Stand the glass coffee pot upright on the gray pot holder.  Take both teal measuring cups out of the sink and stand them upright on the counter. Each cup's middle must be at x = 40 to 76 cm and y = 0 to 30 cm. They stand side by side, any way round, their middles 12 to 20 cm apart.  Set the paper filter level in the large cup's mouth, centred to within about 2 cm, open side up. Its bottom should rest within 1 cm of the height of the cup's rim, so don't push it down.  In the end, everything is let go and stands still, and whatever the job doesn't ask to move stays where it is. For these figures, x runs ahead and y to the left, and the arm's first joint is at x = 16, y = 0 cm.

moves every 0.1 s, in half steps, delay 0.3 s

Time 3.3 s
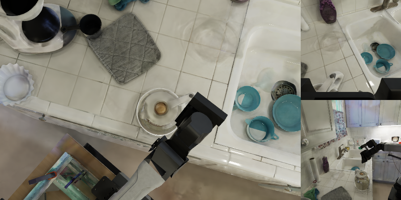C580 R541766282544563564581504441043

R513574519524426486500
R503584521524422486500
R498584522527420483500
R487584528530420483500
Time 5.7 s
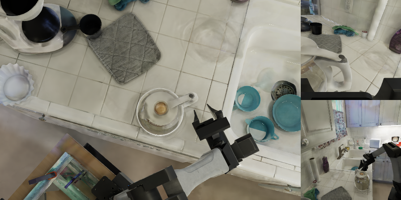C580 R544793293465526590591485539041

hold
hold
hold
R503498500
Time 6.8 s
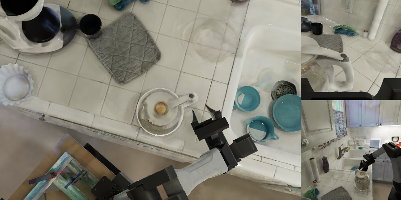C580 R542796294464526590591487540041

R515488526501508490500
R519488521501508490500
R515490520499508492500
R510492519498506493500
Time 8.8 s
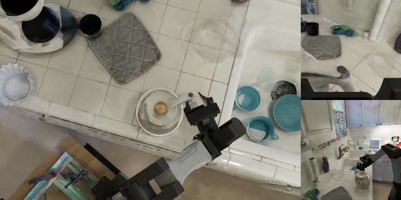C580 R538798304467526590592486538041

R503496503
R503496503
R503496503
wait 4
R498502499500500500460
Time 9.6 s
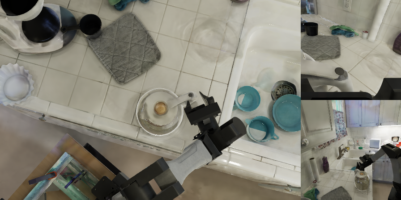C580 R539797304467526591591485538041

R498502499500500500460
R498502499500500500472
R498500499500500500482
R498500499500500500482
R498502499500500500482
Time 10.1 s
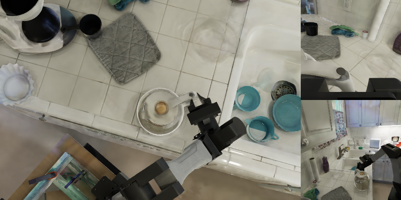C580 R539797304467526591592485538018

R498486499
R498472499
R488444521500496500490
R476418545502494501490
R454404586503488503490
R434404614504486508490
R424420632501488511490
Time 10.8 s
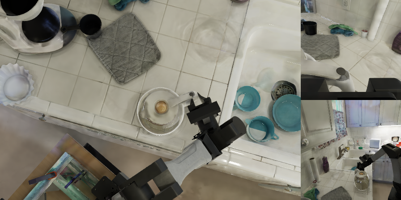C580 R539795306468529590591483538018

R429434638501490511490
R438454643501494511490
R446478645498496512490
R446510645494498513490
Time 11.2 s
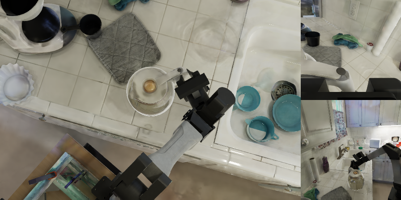C580 R526782326459528587586480546018

R445524644494496513490
R446538640495496512490
R448548634498496509490
R466556597499498507490
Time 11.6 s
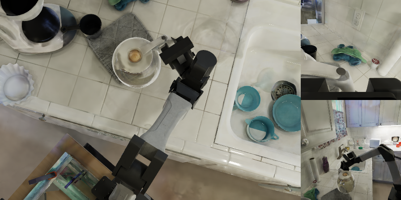C580 R516780350454528584584482551018

R483562564501498506490
R498540530502500507490
R507514519503502505490
R512488517506502505490
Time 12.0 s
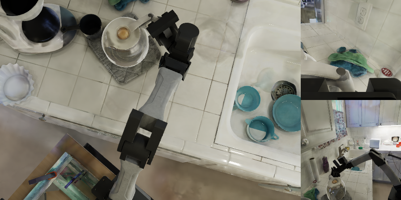C580 R506791366450530582582484555018

R510480516509500505490
R507482514506500505490
R508482512506500505490
R507486511506498505490
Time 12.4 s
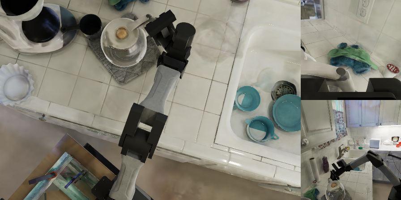C580 R507795367451530582582485555018

R505496504
R503506500
R501510496
R499508494
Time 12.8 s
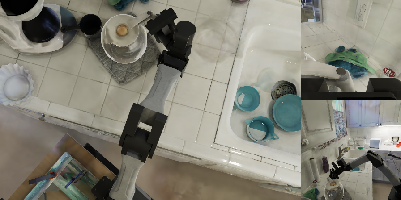C580 R507791369451527583583484554018

R498502496
R497498497
hold
hold
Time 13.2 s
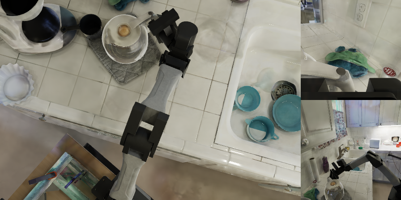C580 R508793369450527583583485554018

hold
R498504499
R498510499
R498516499
R498522499
R498528499
R500530497
R498532496
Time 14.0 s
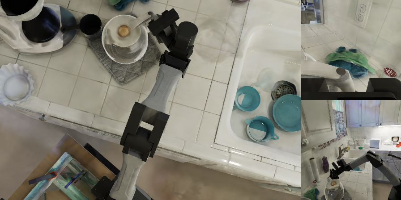C580 R508792369450526582582485555018

R497530495
R497526495
R497524495
R497524495
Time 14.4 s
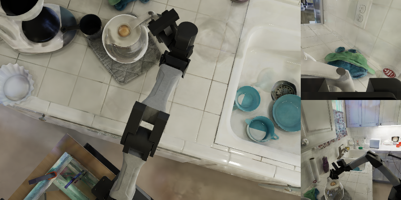C580 R508793369450525583582484555018

R498524493
R496524492
R497518495
R498510496
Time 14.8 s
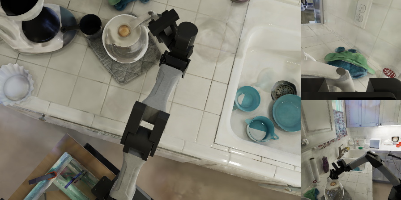C580 R508794369450525583582484555018

R500502500
hold
R500502500498502499526
R500502500498502499526
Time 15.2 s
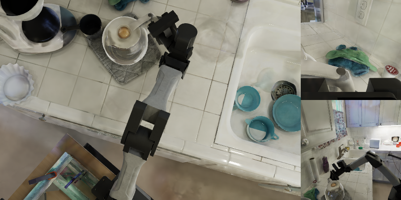C580 R508796369450526582582486555018

R500502500498502499525
R501506498
R500508497
R500508497
R500508497
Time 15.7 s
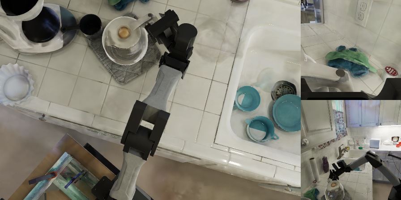C580 R507795369450525583582485555045

R514500477
R526496459
R539486441494508501500
R552462434497512500500
R578458419490526502500
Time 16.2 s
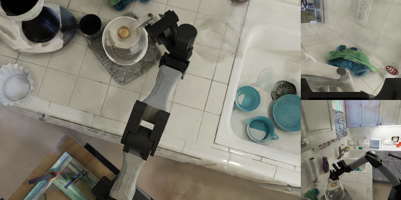C580 R507798367449527582583488555044

R597458412487538503500
R617466407481550505500
R634478406475558508500
R641490406473562511500
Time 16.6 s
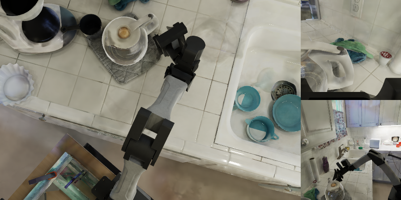C580 R517796355458531585588492547044

R640502404468564513500
R637512401467564514500
R636514400466564516500
R636512400467564514500
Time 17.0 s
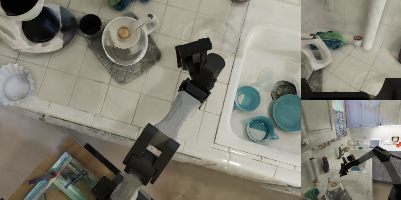C580 R539795342483539590598498520044

R639504405468566513500
R642504411471566510500
R642520411470566511500
R635554407467566514500
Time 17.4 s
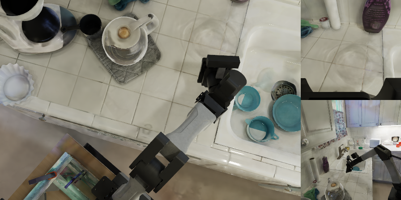C580 R556800328503552585599507492044

R627586401463566519500
R612608401462566523500
R604610404464564522500
R595614415466564519500
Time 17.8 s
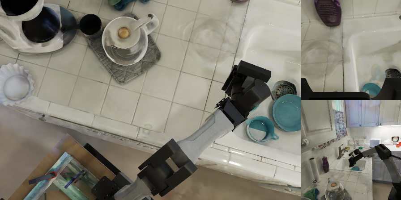C580 R581801314530563572590506457044

R587618421467564514500
R571632434467566514500
R556644440467566514500
R536630454474556512500
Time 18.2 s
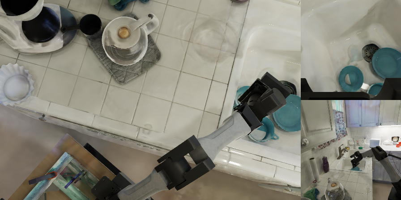C580 R596819302542576550573504432044

R520610464478546510500
R509562476485532506500
R512522489493520499500
R514498496497512497500
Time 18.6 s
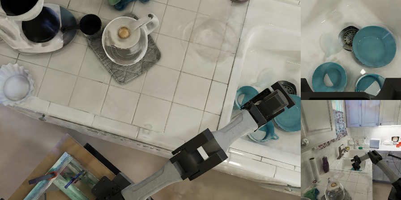C580 R602841295546585526553498415044

R514492502498508496500
R513492503500506497500
R510494503
R506500502
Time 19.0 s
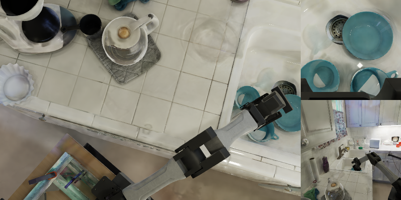C580 R602844293546586520547496412044

R498508499
R493514496
R491516495
R494510498
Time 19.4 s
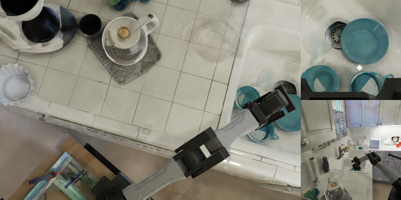C580 R605842294549585520544495410044

R497504500
R500498503
R503494503
R502494504
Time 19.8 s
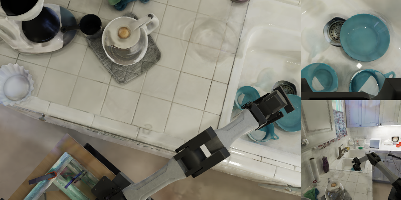C580 R603844293547586518544495410044

R503494503
R505512504501498498487
R503528505501498498487
R503528505
R505536504501498498505
R508532506
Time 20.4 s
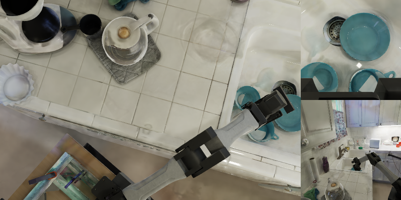C580 R603845293547586518544495410025

R512528507504498493500
R514520509504498493500
R515516507504498493500
R512518505502500494500
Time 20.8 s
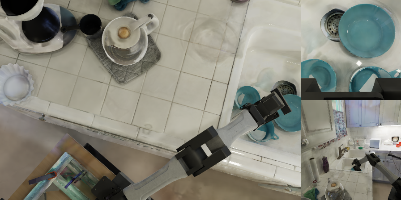C580 R602851292545587517544495410030

R510522503
R510524501
R512522502
R513512503502498494500
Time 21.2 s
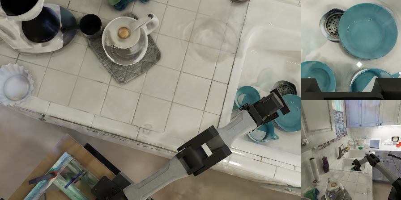C580 R602853293546587518544495410030

R515504504504498493500
R516498506504498493500
R515498504505500494500
R513498503
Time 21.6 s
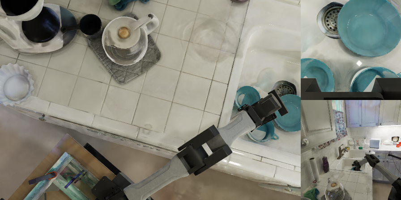C580 R602856292545587517544495410030

R512500502
R509500502
R504502501
hold
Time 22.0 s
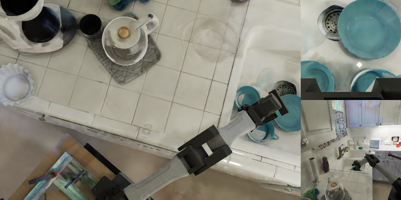C580 R603856293547586518544495410030

R497504500
R494506498
R494506498
R494506498
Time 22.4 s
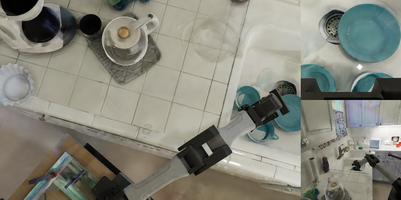C580 R604855294549585519544495410030

R494506498
R494506498
R495506496
R495506496499498502469
R495504496499498502469
R495504496499498502482
R495504496
R495504496
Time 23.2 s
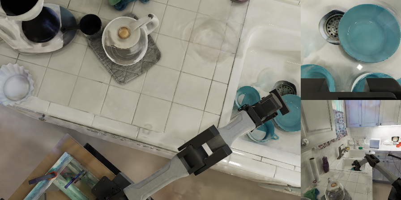C580 R604855294549585520544495410003

R497504497
R497482497
R495460496497500503497
R493426499496500505497
R492394504496498507497
R486354514495498509497
R493314530
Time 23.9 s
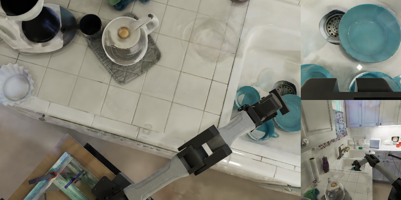C580 R604855294548585519545495411003

R499276551504496495497
R493250567506496490497
R473248576509496489497
R449260570508496491497
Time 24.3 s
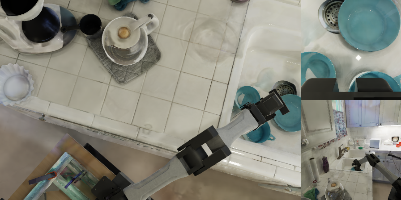C580 R599847291539591514546494411003

R422286547505500494497
R407304527505502494497
R391324503504504493497
R379340485503506490497
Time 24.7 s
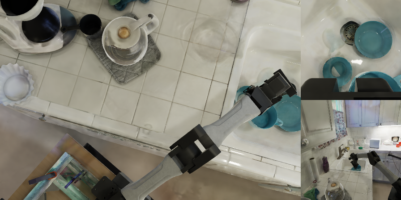C580 R594820303540590519552495414003

R371362476505506488497
R370376478507506485497
R372394484511506483497
R377402494514506480497
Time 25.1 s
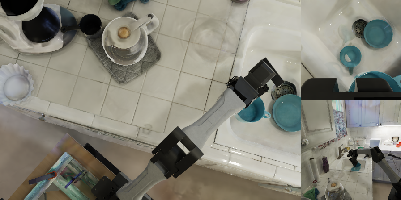C580 R574803302538591519554495416003

R377416504516506477497
R375426510518508479497
R372438516518508479497
R373448521518510481497
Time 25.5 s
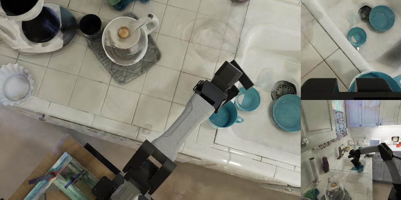C580 R549796298537591518557493418003

R378464528520512483497
R378476534518512484497
R388496537519514487497
R399510543519514487497
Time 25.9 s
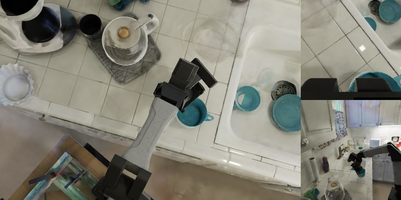C580 R524795300539590520560491421003

R439516535519516490497
R476520529519516490497
R504510524518516491497
R515498520515514492497
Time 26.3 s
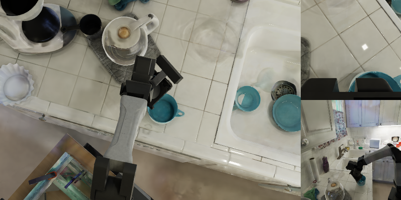C580 R504800303541589522562491422003

R513482522514510493497
R514476524514510493497
R513476519512508492497
R512476517511508493497
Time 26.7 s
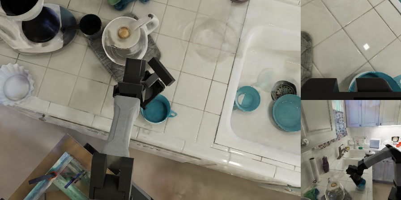C580 R503804304542588522559492420003

R510478516511506493497
R507478514509504495497
R504480514508502496497
R503482513507502498497
